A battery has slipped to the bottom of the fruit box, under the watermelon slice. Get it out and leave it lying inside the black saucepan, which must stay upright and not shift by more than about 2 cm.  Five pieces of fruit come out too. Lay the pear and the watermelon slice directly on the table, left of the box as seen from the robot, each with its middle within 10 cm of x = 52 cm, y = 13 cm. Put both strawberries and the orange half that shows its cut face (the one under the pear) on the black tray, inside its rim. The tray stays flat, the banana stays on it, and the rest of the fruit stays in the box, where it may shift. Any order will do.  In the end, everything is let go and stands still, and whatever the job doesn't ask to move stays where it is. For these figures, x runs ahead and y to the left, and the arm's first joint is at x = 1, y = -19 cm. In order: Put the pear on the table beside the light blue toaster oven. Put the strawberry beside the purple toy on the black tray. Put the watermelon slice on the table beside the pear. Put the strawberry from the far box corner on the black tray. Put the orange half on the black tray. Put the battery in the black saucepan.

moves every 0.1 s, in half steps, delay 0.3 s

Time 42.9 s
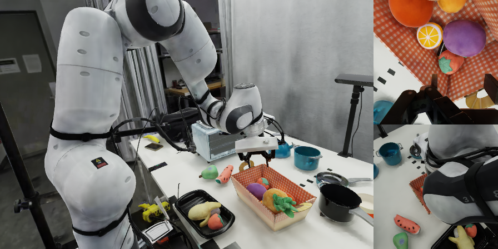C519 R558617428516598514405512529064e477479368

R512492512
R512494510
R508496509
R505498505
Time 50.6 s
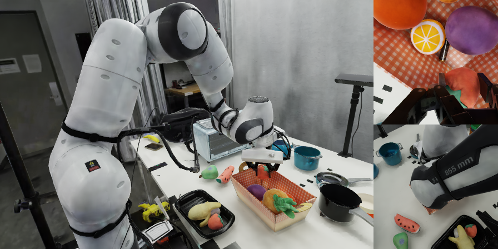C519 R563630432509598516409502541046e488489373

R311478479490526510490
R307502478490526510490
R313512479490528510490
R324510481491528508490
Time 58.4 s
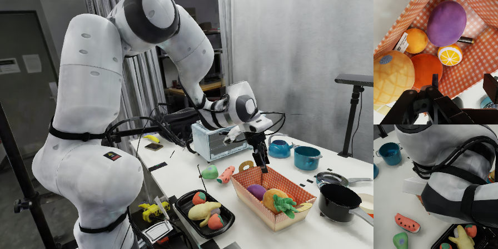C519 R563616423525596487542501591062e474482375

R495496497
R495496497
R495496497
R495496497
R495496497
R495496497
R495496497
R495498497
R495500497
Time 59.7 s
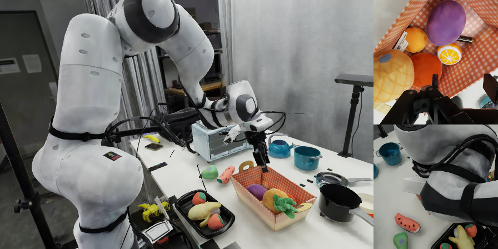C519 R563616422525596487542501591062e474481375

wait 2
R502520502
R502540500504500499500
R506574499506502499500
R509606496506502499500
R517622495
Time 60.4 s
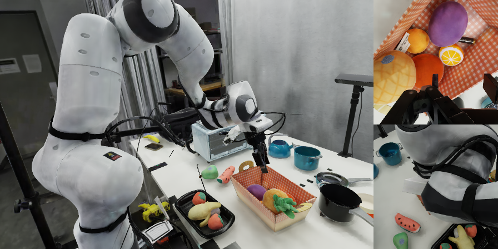C519 R563616422524596487542501591062e474482375

R524626496
R527612501
R532594506
R533574512
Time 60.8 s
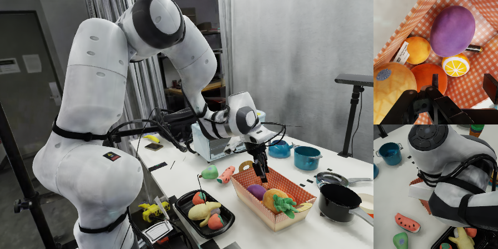C519 R562625420524596489543500590062e476485378

R531562517
R529556517
R527552515
R523544514
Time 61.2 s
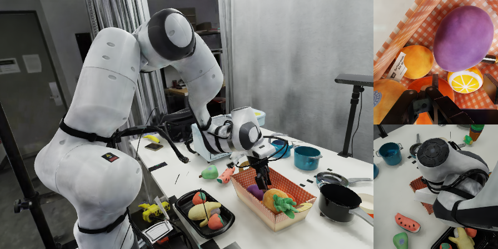C519 R564639418524596489544500590062e482493384

R519534515
R515526516
R513522516
R513520516
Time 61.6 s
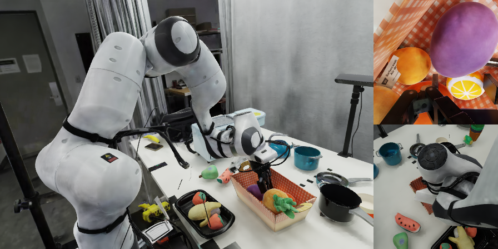C519 R565643418524596489544500590062e484496386

R513520514
R510520512
R509516506
R505510503
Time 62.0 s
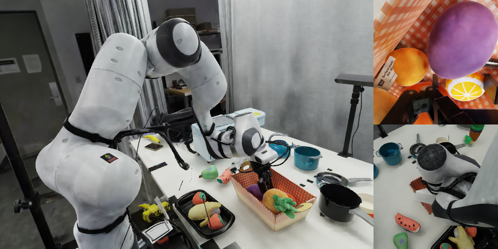C519 R566644419524596489543499590062e485497386

hold
hold
R498494500
R498494500
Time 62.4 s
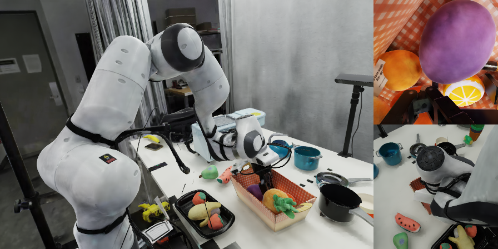C519 R567647420524596490543499590062e487499387

R496494499
R496494499
R496494499
R496494499
R496494499
R496494499
R496496499
R495498497
R495500497
R493500495
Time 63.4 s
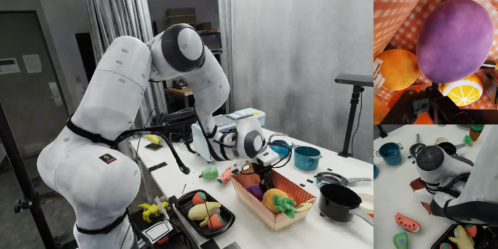C519 R568647420525596490543498590062e487500387

R493500495
R495500497
hold
hold
hold
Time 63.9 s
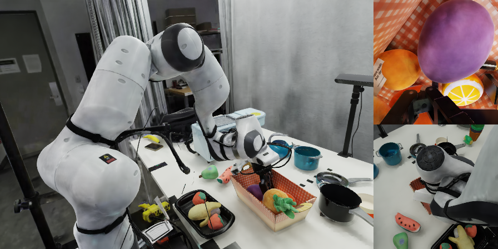C519 R568647420524596490543499590062e487499387

hold
R500500500500500500460
R500500500500500500460
R500502500500500500460
R500502500500500500460
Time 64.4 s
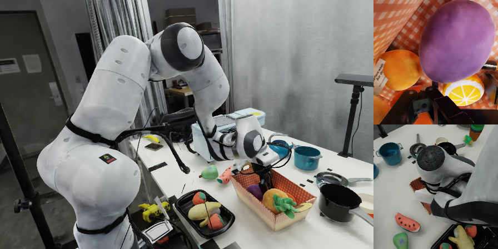C519 R567646420524596490543499590061e486499387

R500504500500500500460
R500504500500500500460
R494480501500500500460
R488458502
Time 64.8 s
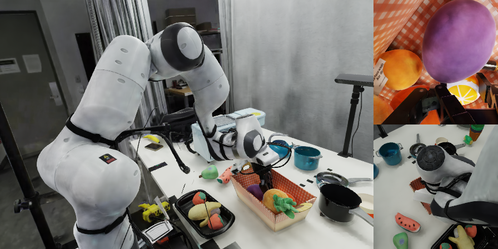C519 R567646420524596490543498590044e486499387

R481426506
R476398504
R470366501
R463344499
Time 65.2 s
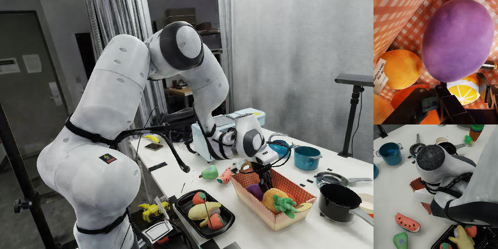C519 R567644421524597490543498590044e485497386

R427354491498482502490
R394372487497462507490
R356420477496444511490
R333458473494432513490
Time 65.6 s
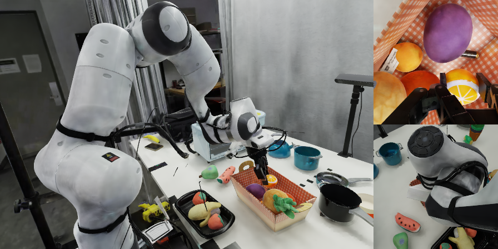C519 R563628423524597491543498590044e478487380

R320488473495426515490
R321502477497424515490
R326506483498424513490
R331504486500424512490
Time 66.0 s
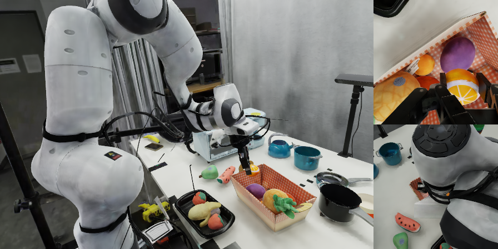C519 R542617423519598495517502598044e468475367

R333504489500424512490
R334502491502424514490
R340516494503422516490
R347530497503420516490
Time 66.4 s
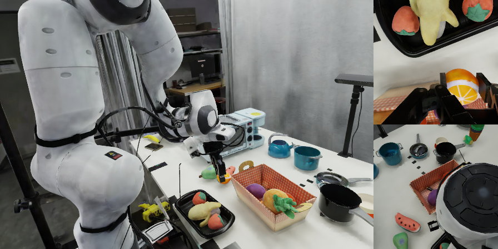C519 R514620420511599497478505597044e461470359

R380560501504438511490
R409584504503458506490
R451594509504480501490
R480600514502492500490
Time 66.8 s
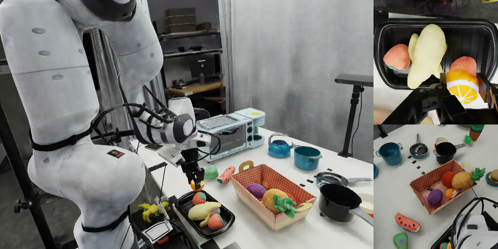C519 R488624417501600498441502581044e456469357

R501586518
R510572523
R516558530
R518550533
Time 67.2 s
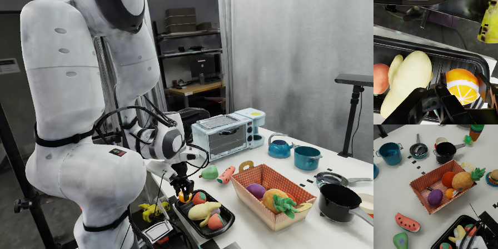C519 R478635415499600499431501572044e457472366

R516536534
R516524532
R516516530
R513510528
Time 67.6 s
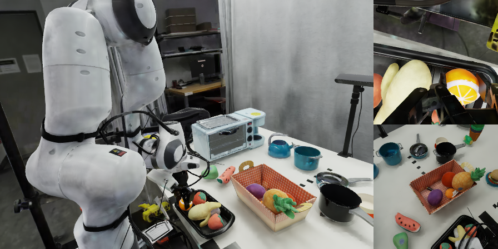C519 R477643414499600498430501572044e460477375

R513508528
R513508526
R512508522
R509506515
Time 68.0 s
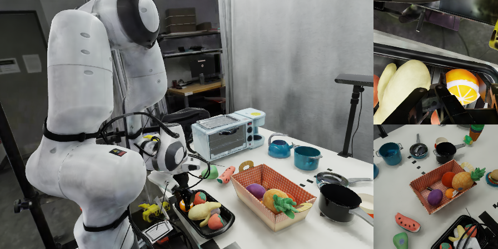C519 R478644415499600498430501572044e461478377

R505504507
R503502504
hold
hold
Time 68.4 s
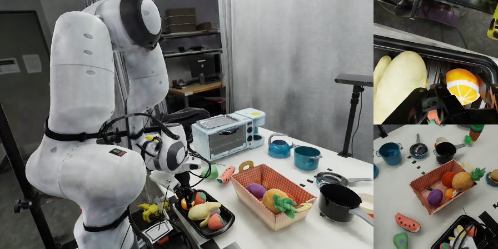C519 R479645418500600499430500572044e462479379

hold
hold
hold
hold
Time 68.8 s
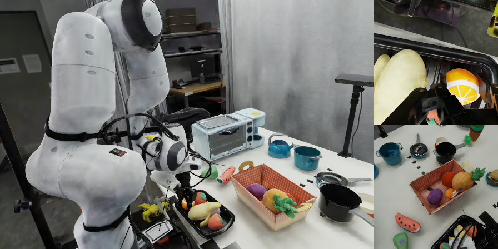C519 R479646418500600500430500572044e462480379

hold
hold
hold
hold
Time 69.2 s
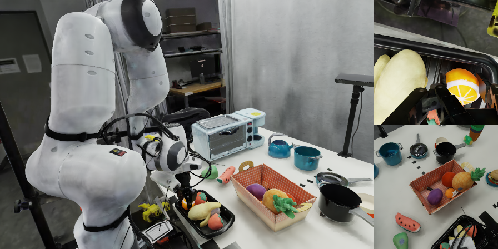C519 R479646418500600499431500572044e462480379

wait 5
R498496498500500500520
R498496498500500500520
R498496498500500500520
R499496496500500500514
R501474496500500500506
R503452495
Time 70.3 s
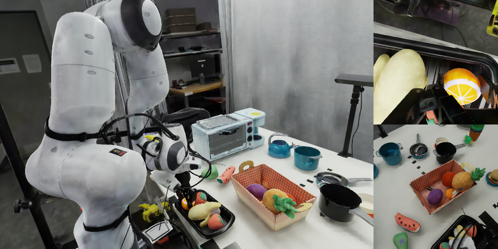C519 R479646419500600500431500572054e462480379

R524412498500500500470
R545380500498498500470
R591376506498498500473
R629384507498498500482
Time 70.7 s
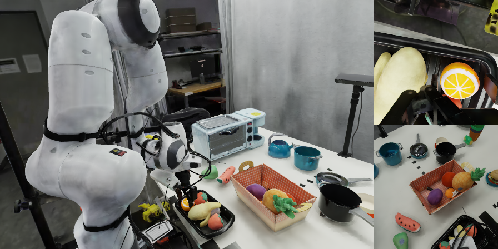C519 R480643419500600500431500573063e461478376

R663416513498498498491
R680446518
R687474525494498499500
R688490529492498501500
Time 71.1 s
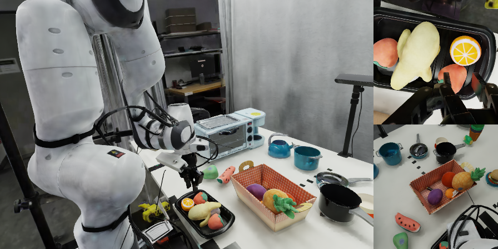C519 R491626420501600500432501573034e458470361

R691500535492498501500
R693508536492498501500
R696510538492498501500
R696512538492498501500
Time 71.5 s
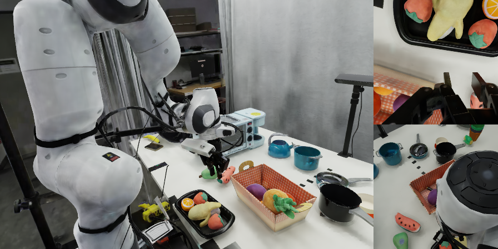C519 R517617422503600500433502574034e462471359

R686514538492496503500
R675516536492496503500
R640522532495496505500
R611526527495496505500
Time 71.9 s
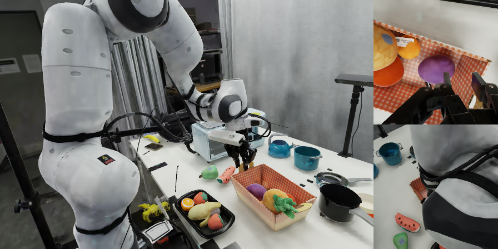C519 R543614426505600498435505575034e471476366

R569530520497496505500
R541530515497496505500
R522528510497496505500
R515526505499496506500
